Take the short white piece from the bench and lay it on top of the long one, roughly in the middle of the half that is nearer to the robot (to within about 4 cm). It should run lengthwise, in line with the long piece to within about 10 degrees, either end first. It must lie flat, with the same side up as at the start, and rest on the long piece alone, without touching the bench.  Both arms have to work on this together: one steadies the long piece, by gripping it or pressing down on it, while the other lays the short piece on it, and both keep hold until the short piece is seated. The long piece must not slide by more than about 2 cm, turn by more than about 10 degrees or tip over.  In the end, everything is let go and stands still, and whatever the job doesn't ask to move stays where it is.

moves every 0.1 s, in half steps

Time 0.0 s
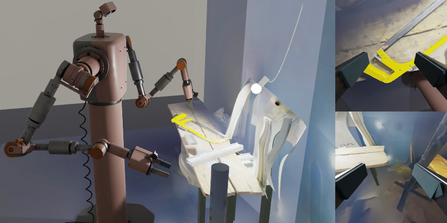C520 R496687591593535488489497401078e344661596 L533688795522598501490503400078e459674790

R507500523499490503500
R511502547497482503500 L497502503
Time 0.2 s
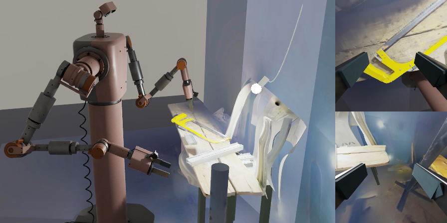C520 R497687593593536492493496400078e345661593 L533688795522598501490503400078e459674790

R515500563495476504500 L497502503
R516502571496472506500
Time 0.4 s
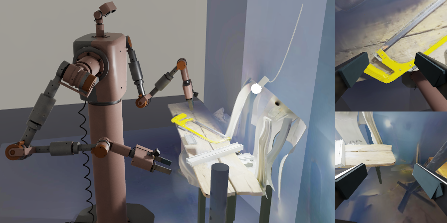C520 R498687600593538500502494400078e347662587 L533688795522598501490503400078e459674790

R513500553498478505500
R513502551497480503500
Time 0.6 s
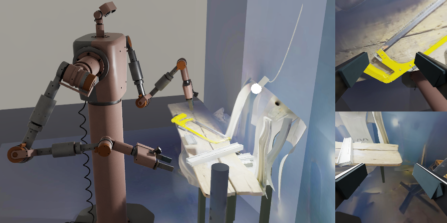C520 R499687605592539507510493401078e351662581 L533688795522598501490503400078e459674790

R516502565495474504500e543512456
R513502559496478506500
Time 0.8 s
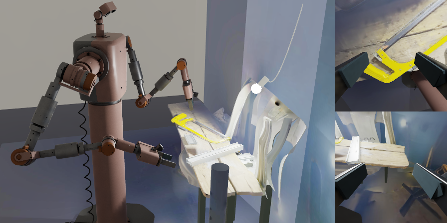C520 R501687612590541514519491402078e355663577 L533688795522598501490503400078e459674790

R515500558498478505500
R517502568496472506500
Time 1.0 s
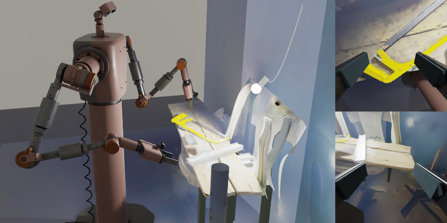C520 R502687618588543521528490404078e360664573 L533688795522598501490503400078e459674790

R515502558495476504500
R515502556497478503500
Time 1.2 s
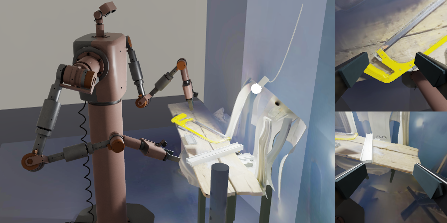C520 R504687624585544528536489407078e366666569 L533688795522598501490503400078e459674790

R516502567496474506500
R515502558496476506500
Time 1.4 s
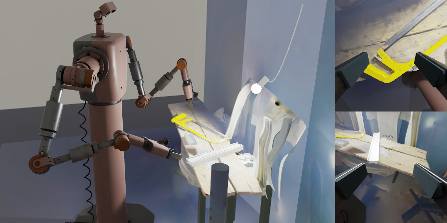C520 R505687631581547535545488411078e373667566 L533688795522598501490503400078e459674790

R515502558498476505500
R516504567496474506500e572520499
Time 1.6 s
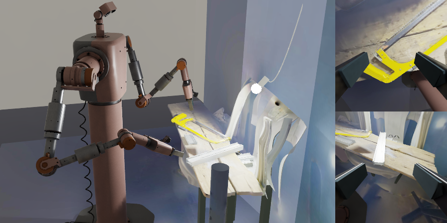C520 R507688636577549541553487416078e380668564 L533688795522598501490503400078e459674790

R515502558495478504500e562520507
R514502561498478505500
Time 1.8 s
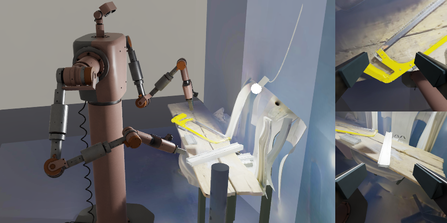C520 R508688642572551546560487421078e387670565 L533688795522598501490503400078e459674790

R517504568496474506500
R515502558498478505500
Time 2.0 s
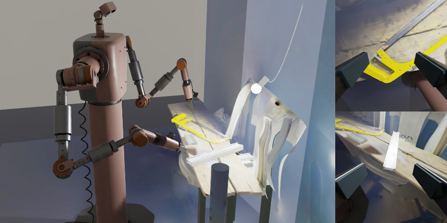C520 R510689649567553552567487427078e395671565 L533688795522598501490503400078e459674790

R515502558498478505500
R515504569496472506500
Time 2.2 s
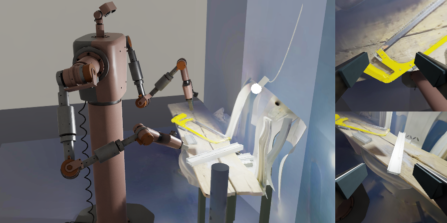C520 R511689655561555557574487434078e402672566 L533688795522598501490503400078e459674790

R514502561497476503500
R513502559498478505500
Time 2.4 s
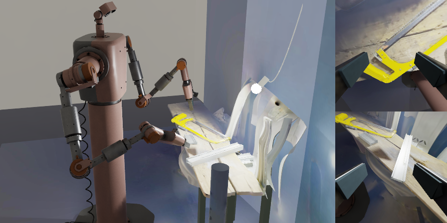C520 R512690661555557561579487440078e410673568 L533688795522598501490503400078e459674790

R517504568496474506500
R513504559496476506500
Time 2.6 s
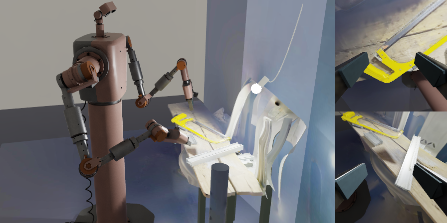C520 R514690667548559565585488448078e418673570 L533688795522598501490503400078e459674790

R513504559496476506500
R515506569496474506500
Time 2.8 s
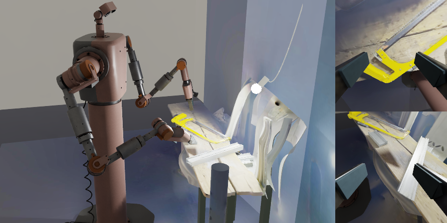C520 R515691673541562567589489456078e425672573 L533688795522598501490503400078e459674790

R513506559496478506500
R513504559496478506500
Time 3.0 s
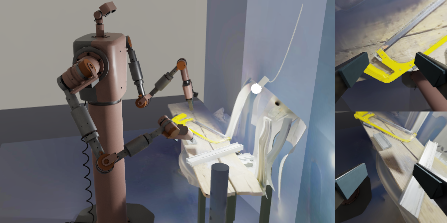C520 R516692679534563570593490464078e433672577 L533688795522598501490503400078e459674790

R515506569496474506500
R513506559498478505500
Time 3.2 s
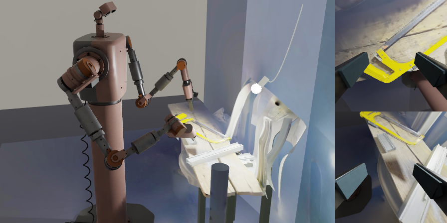C520 R518692686526565571596491473078e440670582 L533688795522598501490503400078e459674790

R512506562496476506500
R513510568494472507500
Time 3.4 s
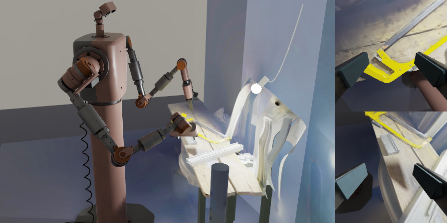C520 R519694691519567572598492482078e446669586 L533688795522598501490503400078e459674790

R513508557496478506500e556484558
R512506560498478505500e552480564
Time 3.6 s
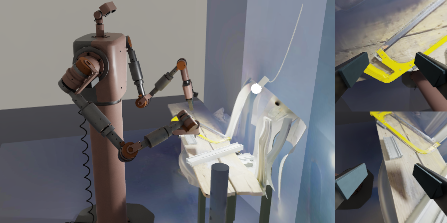C520 R521695697511568572599493491078e453666593 L533688795522598501490503400078e459674790

R514510567496474506500
R512508560496478506500
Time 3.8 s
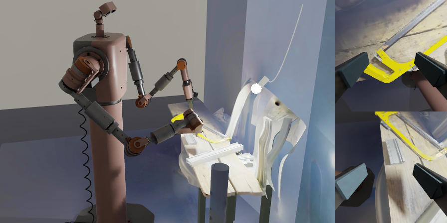C520 R522696703504569572600495500078e458663599 L533688795522598501490503400078e459674790

R512510560496478506500
R513512568494474507500
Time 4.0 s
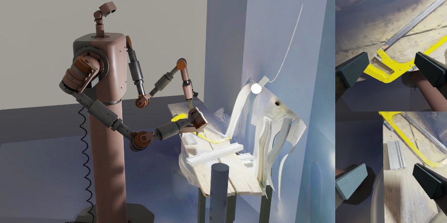C520 R524697709496571571600497509078e464660606 L533688795522598501490503400078e459674790

R513512557495478508500
R508510550498488505500
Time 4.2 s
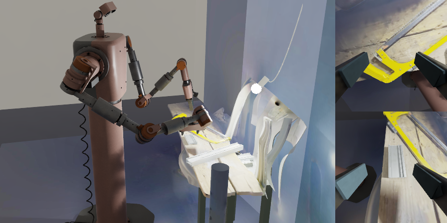C520 R525698715490571569599499516078e468655613 L533688795522598501490503400078e459674790

R508508544
R506508538498496501500
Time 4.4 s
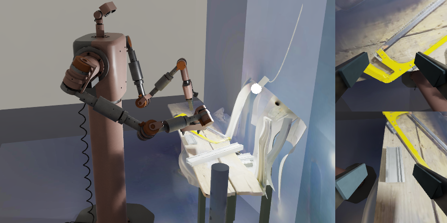C520 R526699719488572569599500517078e470653618 L533688795522598501490503400078e459674790

R506508532
R502506523
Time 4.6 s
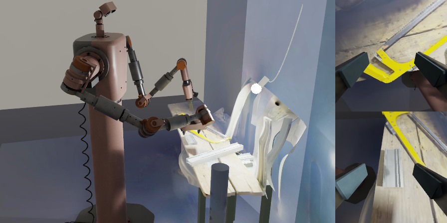C520 R526700721488572568598500518078e471652621 L533688795522598501490503400078e459674790

R500504517
R502504516
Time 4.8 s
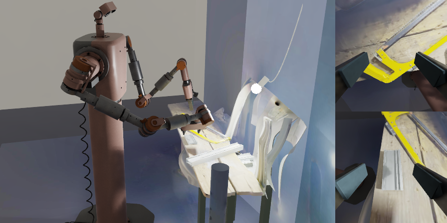C520 R527700723488572568598500518078e471652622 L533688795522598501490503400078e459674790

R502504516
R501502515
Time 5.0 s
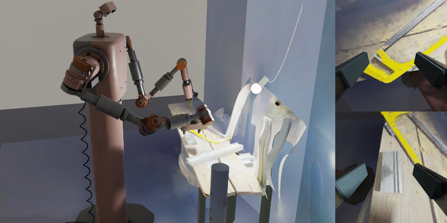C520 R527701724488572568598500518078e472651624 L533688795522598501490503400078e459674790

R500502513
R502504512
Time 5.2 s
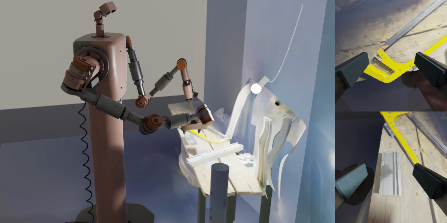C520 R527701725488572568598500518078e472650625 L533688795522598501490503400078e459674790

R502504512
R499502509
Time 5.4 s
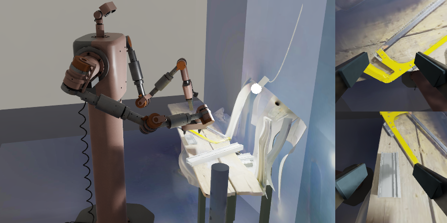C520 R528702726488572568598500518078e472650626 L533688795522598501490503400078e459674790

R498500505
hold
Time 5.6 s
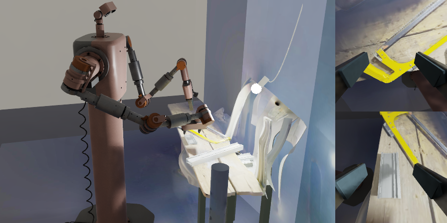C520 R528702727488572568598500518078e472650626 L533688795522598501490503400078e459674790

hold
R497504503
R496508506
R498508507
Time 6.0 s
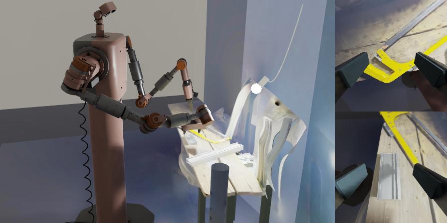C520 R528702727488572568598500518078e472650627 L533688795522598501490503400078e459674790

R498508507
R496510506
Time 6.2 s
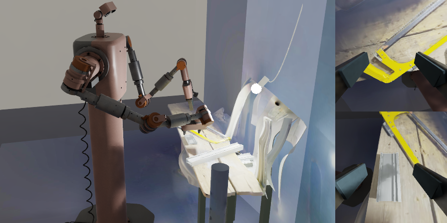C520 R527703728488572568598499518078e472650627 L533688795522598501490503400078e459674790

R496510506
R496510506
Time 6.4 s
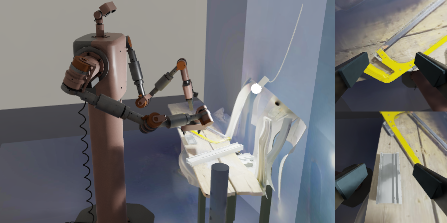C520 R527704728488572568598499518078e471650628 L533688795522598501490503400078e459674790

R496510508
R496510508
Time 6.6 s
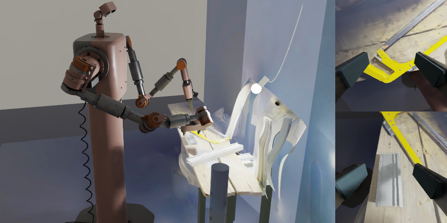C520 R527705729488572568598499518078e471650628 L533688795522598501490503400078e459674790

R498510505
R498510505
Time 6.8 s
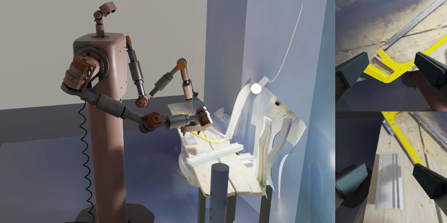C520 R527706730488572568598499518078e471650629 L533688795522598501490503400078e459674790

R498508505
R498508505
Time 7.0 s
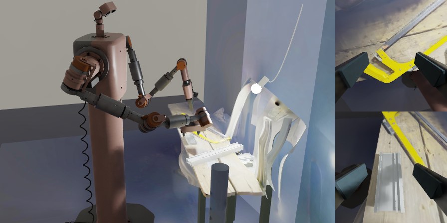C520 R527706730488572568598499518078e471650630 L533688795522598501490503400078e459674790

R498510505
R498510505
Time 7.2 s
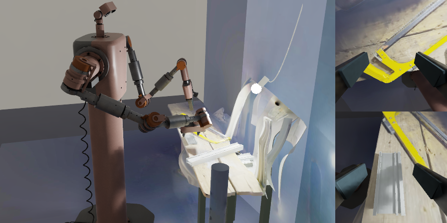C520 R527708731488572568598499518078e471650630 L533688795522598501490503400078e459674790

R498510505
R497508503
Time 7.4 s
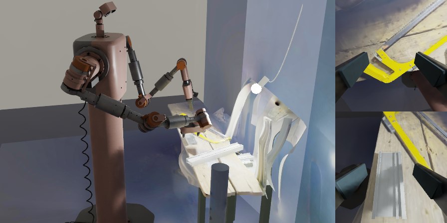C520 R526708731488572568598499518078e470650631 L533688795522598501490503400078e459674790

R497508503
R498510505
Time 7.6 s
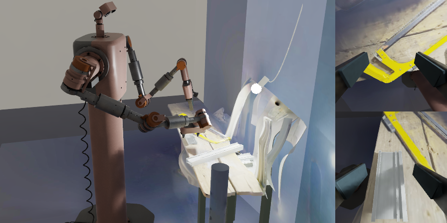C520 R526709731488572568598499518078e470650631 L533688795522598501490503400078e459674790

R498512505
R497510503
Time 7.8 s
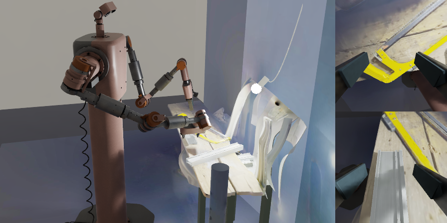C520 R526710732488572568598499518078e470650632 L533688795522598501490503400078e459674790

R497510503
R498510505
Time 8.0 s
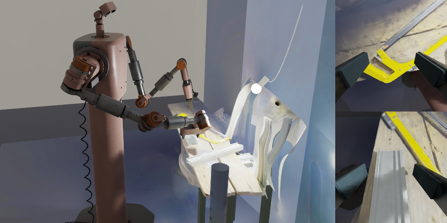C520 R526711732488572568598499518078e470650632 L533688795522598501490503400078e459674790

R497506503
R498502501501500502460
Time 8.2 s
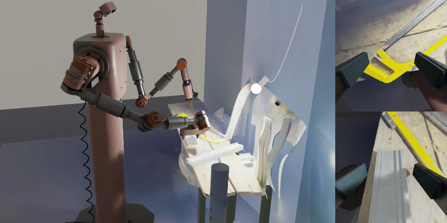C520 R526712732488572568598500518068e470650633 L533688795522598501490503400078e459674790

R498502501501500502460
R500500500500500500460
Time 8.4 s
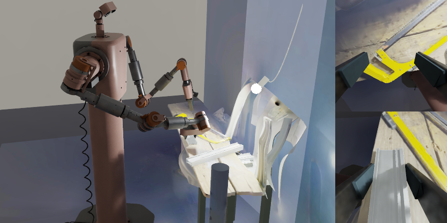C520 R526712732487572568598500518049e470650633 L533688795522598501490503400078e459674790

R500500500500500500460
R500500500500500500460
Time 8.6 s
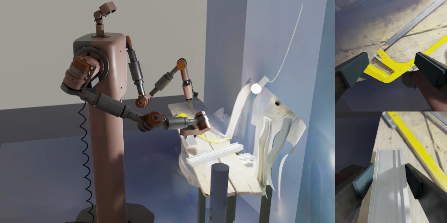C520 R526712732487572568598500518049e470650633 L533688795522598501490503400078e459674790

R500500500500500500460
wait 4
R502486495
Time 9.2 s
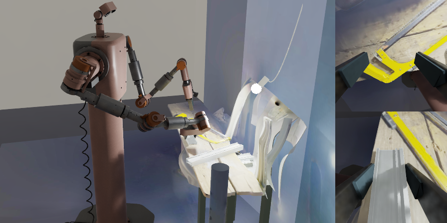C520 R525712732487572568598500518049e470650632 L533688795522598501490503400078e459674790

R502470489
R507466472500510500490
